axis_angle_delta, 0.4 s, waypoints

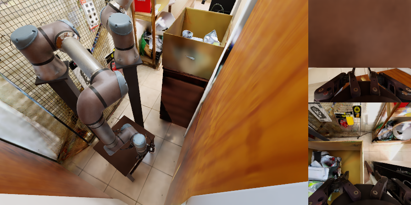R 340 -916 334, 7 8 -99, 74 -68 0, 88. L -446 -167 -372, -3 -2 -100, 60 -80 0, 44. Camera -752 -154 746, 55 -18 -81, -30 -95 0

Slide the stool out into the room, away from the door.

right position: 0.0 0.0 0.0
left position: 2.4 2.7 0.0; rotation: 0.14 -0.99 0.05 0.2; gripper: 4.3
